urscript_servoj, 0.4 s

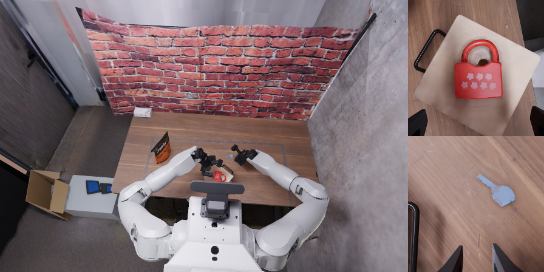R joints -58 -48 89 84 -58 -35 12, 629 -166 99, 30 39 -87, 78 -62 -1, 25. L joints 35 36 -54 -103 -9 38 72, 484 -2 210, -8 -49 -87, -99 17 0, 90. Camera -108 34 1555, 53 2 -85, 6 -100 1
servoj([-1.0059, -0.8436, 1.5526, 1.4679, -1.0068, -0.6063, 0.2178]) # right
rq_move(185) # right
servoj([0.6097, 0.6217, -0.9424, -1.7998, -0.1532, 0.6641, 1.2637]) # left
rq_move(1) # left

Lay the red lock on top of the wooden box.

halt
